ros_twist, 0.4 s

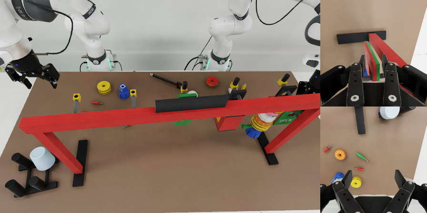R 556 -442 327, -2 -1 -100, 1 -100 1, 87. L 635 520 270, 23 -8 -97, 97 6 23, 32. Camera 1047 -42 876, -58 3 -81, 3 100 2

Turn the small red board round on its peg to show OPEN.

right_twist: {linear: {x: 0.000, y: 0.000, z: 0.000}, angular: {x: 0.00, y: 0.00, z: 0.00}}
right_gripper: {position: 0.088}
left_twist: {linear: {x: 0.001, y: -0.002, z: -0.002}, angular: {x: -0.01, y: -0.01, z: -0.01}}
left_gripper: {position: 0.000}
